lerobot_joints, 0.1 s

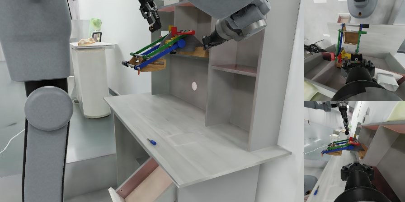R joints 26 30 -78 82 64 15 -50, 560 -144 355, 24 89 -38, 95 -15 26, 0. L joints -50 -32 67 -110 0 -27 77, 496 156 446, 40 -21 -89, -5 97 -25, 56. Camera 25 -881 410, 38 88 -28, 92 -40 0
{"right_j1.pos": 25.9, "right_j2.pos": 30.1, "right_j3.pos": -77.7, "right_j4.pos": 82.1, "right_j5.pos": 63.9, "right_j6.pos": 14.7, "right_j7.pos": -50.5, "right_grip.pos": 0, "left_j1.pos": -50.3, "left_j2.pos": -32.3, "left_j3.pos": 66.9, "left_j4.pos": -110.5, "left_j5.pos": -0.3, "left_j6.pos": -26.6, "left_j7.pos": 76.5, "left_grip.pos": 55}

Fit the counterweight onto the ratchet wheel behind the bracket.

{"right_j1.pos": 25.9, "right_j2.pos": 30.1, "right_j3.pos": -77.7, "right_j4.pos": 82.1, "right_j5.pos": 63.9, "right_j6.pos": 14.8, "right_j7.pos": -50.5, "right_grip.pos": 0, "left_j1.pos": -53.1, "left_j2.pos": -36.4, "left_j3.pos": 68.2, "left_j4.pos": -110.2, "left_j5.pos": 1.2, "left_j6.pos": -24.3, "left_j7.pos": 76.2, "left_grip.pos": 14}
